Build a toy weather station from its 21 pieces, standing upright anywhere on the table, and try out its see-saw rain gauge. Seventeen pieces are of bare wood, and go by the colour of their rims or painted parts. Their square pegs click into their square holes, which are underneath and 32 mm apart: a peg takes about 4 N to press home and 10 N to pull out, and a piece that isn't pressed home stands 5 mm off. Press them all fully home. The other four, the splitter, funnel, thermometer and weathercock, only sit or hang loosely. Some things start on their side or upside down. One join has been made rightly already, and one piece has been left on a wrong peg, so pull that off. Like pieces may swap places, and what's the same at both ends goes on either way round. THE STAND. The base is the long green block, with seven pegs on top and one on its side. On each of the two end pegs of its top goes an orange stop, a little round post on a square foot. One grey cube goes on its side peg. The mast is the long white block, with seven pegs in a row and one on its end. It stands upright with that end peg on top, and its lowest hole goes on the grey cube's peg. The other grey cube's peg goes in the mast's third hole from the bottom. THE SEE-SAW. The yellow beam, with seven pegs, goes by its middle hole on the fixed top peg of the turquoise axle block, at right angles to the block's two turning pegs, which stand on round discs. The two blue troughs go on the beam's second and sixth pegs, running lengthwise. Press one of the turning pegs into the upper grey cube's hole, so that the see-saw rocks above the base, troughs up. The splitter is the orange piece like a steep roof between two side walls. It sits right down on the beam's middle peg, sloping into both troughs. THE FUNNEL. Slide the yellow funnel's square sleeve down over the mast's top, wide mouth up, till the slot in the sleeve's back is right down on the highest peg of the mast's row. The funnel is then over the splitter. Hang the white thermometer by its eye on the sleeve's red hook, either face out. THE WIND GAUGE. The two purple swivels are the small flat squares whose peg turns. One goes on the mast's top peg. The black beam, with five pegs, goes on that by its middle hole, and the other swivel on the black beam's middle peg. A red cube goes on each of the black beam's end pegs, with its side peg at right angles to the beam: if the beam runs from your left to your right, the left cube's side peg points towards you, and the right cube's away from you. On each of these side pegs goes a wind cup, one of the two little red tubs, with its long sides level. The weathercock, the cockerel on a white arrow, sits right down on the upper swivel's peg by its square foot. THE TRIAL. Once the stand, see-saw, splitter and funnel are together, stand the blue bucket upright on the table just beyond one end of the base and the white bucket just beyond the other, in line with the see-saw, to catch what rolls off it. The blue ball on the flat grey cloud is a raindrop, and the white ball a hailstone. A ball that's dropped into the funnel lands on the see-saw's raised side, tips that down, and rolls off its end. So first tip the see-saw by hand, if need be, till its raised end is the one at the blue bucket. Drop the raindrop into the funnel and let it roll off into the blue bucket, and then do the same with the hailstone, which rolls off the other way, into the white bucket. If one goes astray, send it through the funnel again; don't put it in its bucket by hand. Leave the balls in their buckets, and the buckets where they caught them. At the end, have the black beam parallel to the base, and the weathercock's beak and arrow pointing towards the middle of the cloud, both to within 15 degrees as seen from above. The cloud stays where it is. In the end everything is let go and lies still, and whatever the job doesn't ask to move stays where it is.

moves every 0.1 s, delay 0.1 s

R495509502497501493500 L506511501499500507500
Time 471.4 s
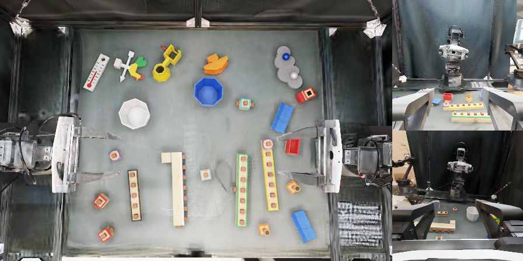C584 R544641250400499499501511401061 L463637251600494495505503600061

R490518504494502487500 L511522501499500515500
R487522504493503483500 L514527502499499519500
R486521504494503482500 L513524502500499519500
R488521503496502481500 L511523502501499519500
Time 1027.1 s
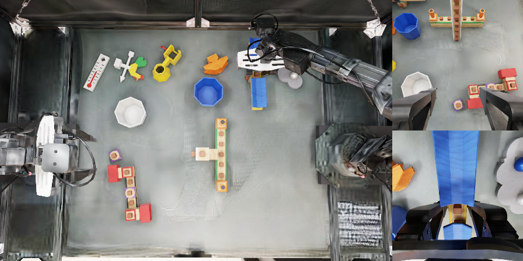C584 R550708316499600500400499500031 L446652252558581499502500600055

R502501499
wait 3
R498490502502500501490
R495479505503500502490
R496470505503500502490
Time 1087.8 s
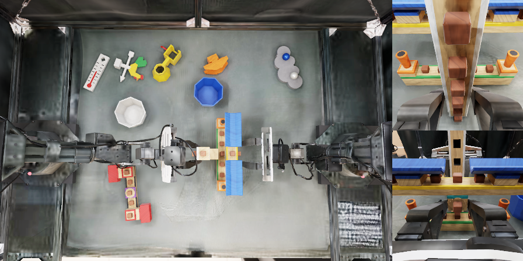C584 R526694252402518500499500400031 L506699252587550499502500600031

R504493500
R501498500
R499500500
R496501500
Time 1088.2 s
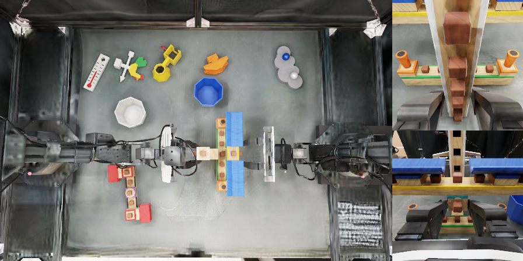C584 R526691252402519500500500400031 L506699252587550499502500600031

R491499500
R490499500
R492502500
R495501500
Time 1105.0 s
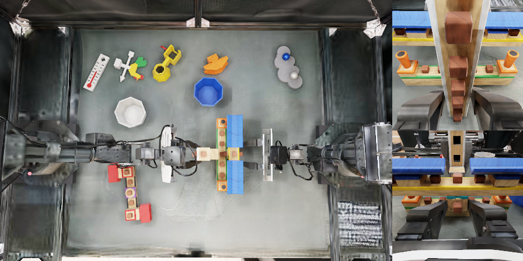C584 R528702252403526502499501400031 L506699252587550499502500600031

R493489497499499505490
R493490496500498504490
R493490496500498504490
R493489496500498505490
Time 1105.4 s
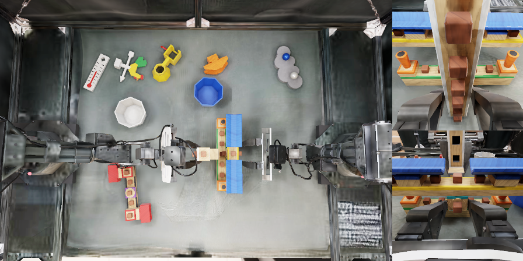C584 R528702252403526502499501400031 L506699252587550499502500600031

R494488496500499505490
R496490496500499504490
R497493497
R498496496
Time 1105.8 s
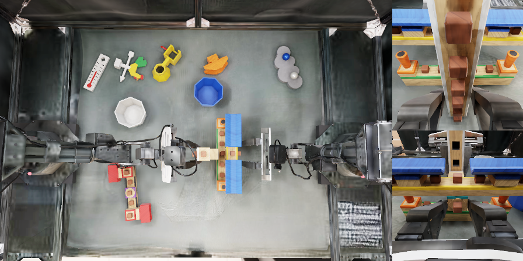C584 R527701252403523501499501400031 L506699252587550499502500600031

R499498498
hold
hold
hold
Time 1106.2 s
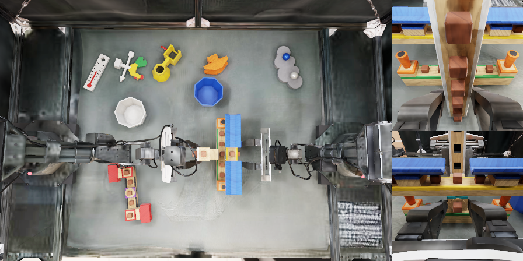C584 R526700252402522501499501400031 L506699252587550499502500600031

hold
R499500499
hold
R498499500
hold
R497499500
R498500500
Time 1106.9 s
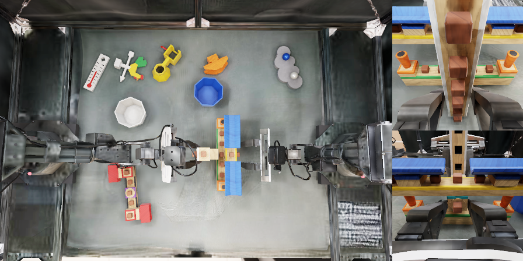C584 R526699252402522500500501400031 L506699252587550499502500600031

R498500501
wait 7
R500499501
R499497501
R498498501
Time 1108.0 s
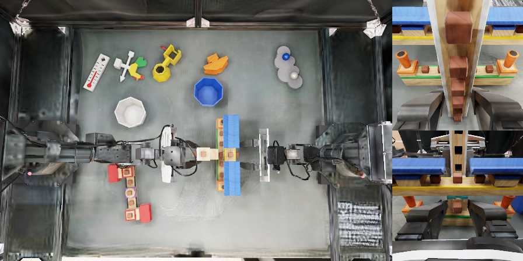C584 R525699251402522500500501400031 L506699252587550499502500600031

R497499501
R496498500
R496498500
R495496500
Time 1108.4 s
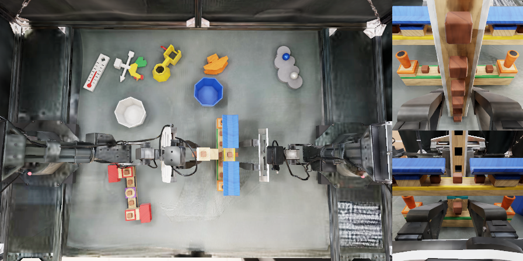C584 R525699251403522500500501400031 L506699252587550499502500600031

R494495501
R494495501
R494495501
R494495500
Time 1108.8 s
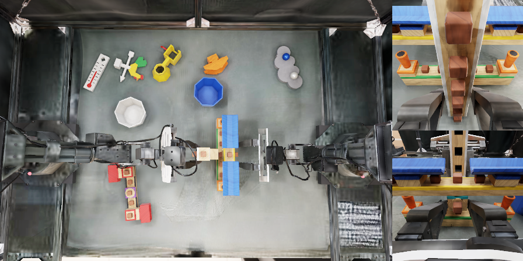C584 R525699251403524500500501400031 L506699252587550499502500600031

R494495500
R494495500
R494496501
R494495501
R494495500
R494495500
R494495500
R494495501
R494495501
R494495501
R494495500
R494495500
R501498500500500501490
R508501500500500500490
R509494501
R509487502499500501490
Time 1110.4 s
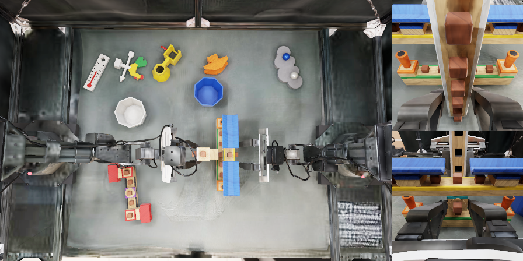C584 R525698251403523500500501400031 L506699252587550499502500600031

R507483502
R507484503
R505490502
R505497502
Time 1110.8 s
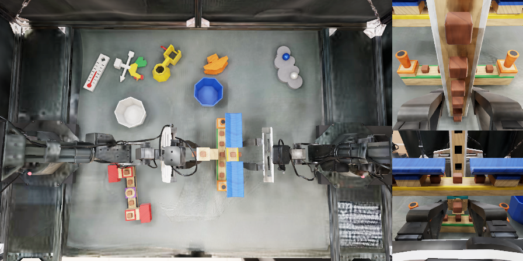C584 R526691251402520500500501400031 L506699252587550499502500600031

R502502502
R500504502
R496504502
R493504502
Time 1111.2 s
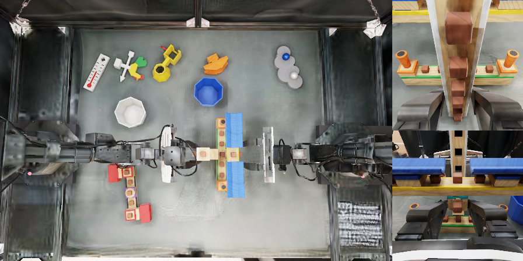C584 R526690251402522500501501400031 L506699252587550499502500600031

R491504502
R492505502
R495505502
R498504502
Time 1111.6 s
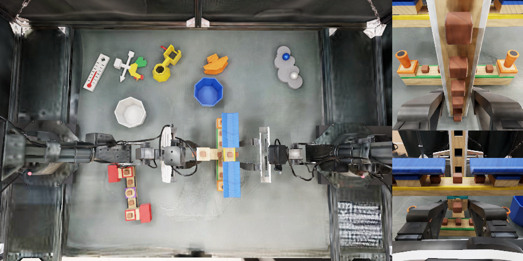C584 R523691251402522500501501400031 L506699252587550499502500600031

R499504502
R499504502
R499505502
R500507502
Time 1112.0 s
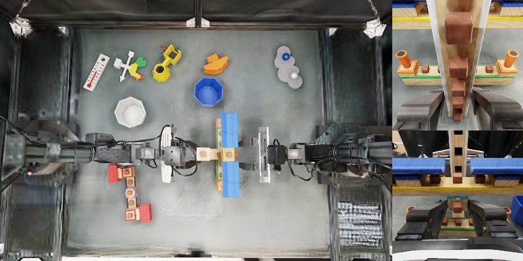C584 R523691251402522500501501400031 L506699252587550499502500600031

R500506502
R500506501
R500507501
R501507501
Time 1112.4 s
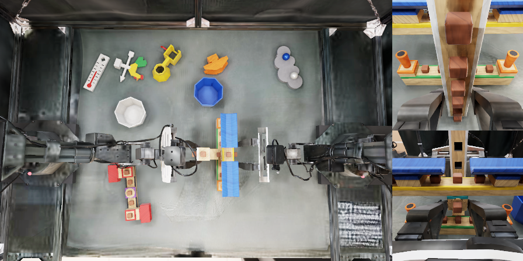C584 R523693251403522500501500400031 L506699252587550499502500600031

R501506501
R501506501
R501506501
R501506501
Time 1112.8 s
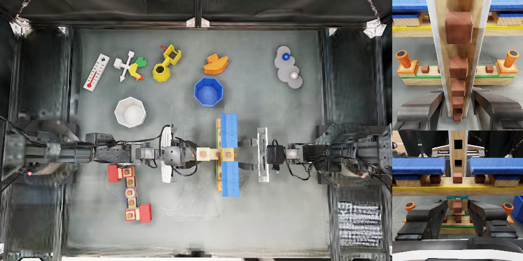C584 R523694251402521500501500400031 L506699252587550499502500600031

R502506501
R502506501
R503506501
R503506501
R502505501
R502504501
R502503501
R502503501
R502503501
R501503501
R501502501
R501503501
R501502501
R501502501
R501502501
R501502501
R501502501
R501500500
R501497500500500500490
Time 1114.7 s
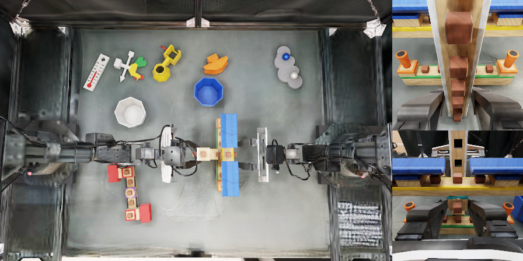C584 R523694251402521500500500400031 L506699252587550499502500600031

R504497499
R507498499
R510498499
R512498499
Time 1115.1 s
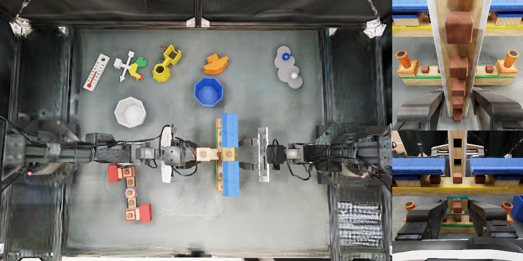C584 R524694252402522500500500400031 L506699252587550499502500600031

R510503500
R507505500501500501490
R505506496
R506508491
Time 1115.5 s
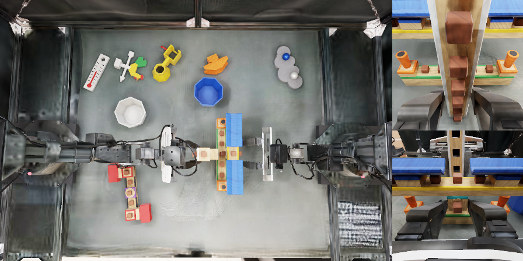C584 R527698253403524501499500400031 L506699252587550499502500600031

R504503491500499503490
R502497491500498503490
R498493496500498503490
R495492497500498503490
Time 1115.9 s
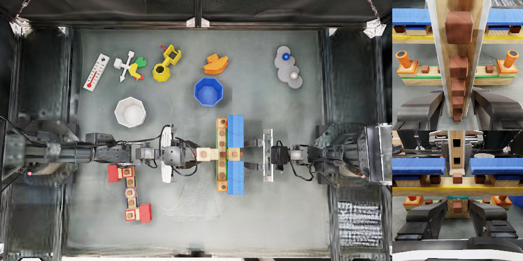C584 R529701252403525502498500400031 L506699252587550499502500600031

R494492499500499503490
R492491500500499504490
R492490500500499504490
R492490500500499504490
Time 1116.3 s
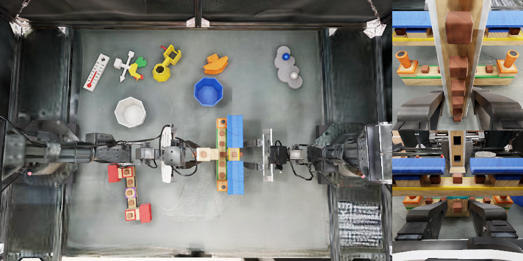C584 R528702252403526501499500400031 L506699252587550499502500600031

R492489499501499504490
R492488499501499505490
R492487498500499506490
R493487498500499506490
